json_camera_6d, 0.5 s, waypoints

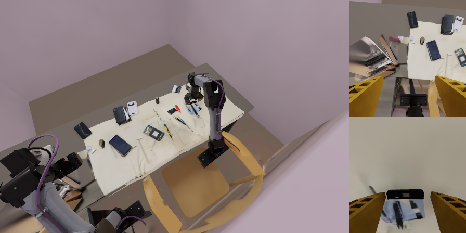R 143 -114 1156, 0 53 85, 93 -31 19, 79. L -453 208 609, -27 13 95, 80 -51 30, 93. Camera 939, 0 -52 -85
{"right": {"position": [0.143, -0.114, 1.156], "rotation": [-0.369, -0.786, 0.495, 0.929, -0.314, 0.193], "gripper": 0.079}, "left": {"position": [-0.453, 0.208, 0.609], "rotation": [-0.527, -0.849, -0.034, 0.804, -0.512, 0.303], "gripper": 0.093}}

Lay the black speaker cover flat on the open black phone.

{"right": {"position": [0.142, -0.112, 1.158], "rotation": [-0.377, -0.784, 0.493, 0.926, -0.316, 0.205], "gripper": 0.063}, "left": {"position": [-0.453, 0.208, 0.609], "rotation": [-0.527, -0.849, -0.035, 0.804, -0.512, 0.303], "gripper": 0.093}}
